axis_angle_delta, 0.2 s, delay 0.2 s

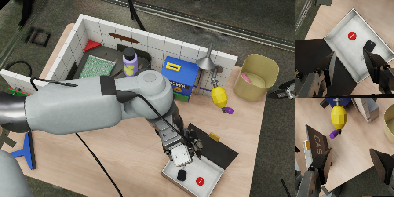R 537 -123 264, -3 56 -83, 81 -47 -35, 59. L 327 33 143, -8 -44 -90, -58 75 -32, 41. Camera 83 78 994, 41 14 -90, 32 -95 0

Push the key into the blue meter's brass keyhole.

right position: 0.0 -0.1 -0.1; rotation: -0.97 0.01 0.23 0.3; gripper: 6.0
left position: -1.6 0.5 -3.6; rotation: 0.53 -0.53 -0.66 29.7; gripper: 4.1
